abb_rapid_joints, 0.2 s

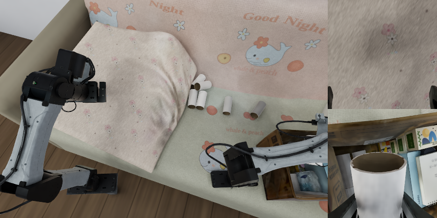R joints -85 61 81 -85 -13 -69, 57 -509 270, 26 -38 -89, -26 -91 32, 40. L joints -17 76 100 -85 -9 -14, 268 259 315, 49 1 -87, 0 -100 -1, 98. Camera -102 14 892, 46 -3 -89, -4 -100 1
T_ROB_R: MoveAbsJ [-84.7,61.4,81.3,-85.3,-13.1,-69.3], vmax, fine, tool0;
T_ROB_R: g_MoveTo 40.5;
T_ROB_L: MoveAbsJ [-16.6,76.5,99.5,-85.2,-8.6,-13.9], vmax, fine, tool0;
T_ROB_L: g_MoveTo 98.2;

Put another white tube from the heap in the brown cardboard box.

T_ROB_R: MoveAbsJ [-96.7,62.2,82.0,-88.6,-22.9,-91.1], vmax, fine, tool0;
T_ROB_R: g_MoveTo 38.4;
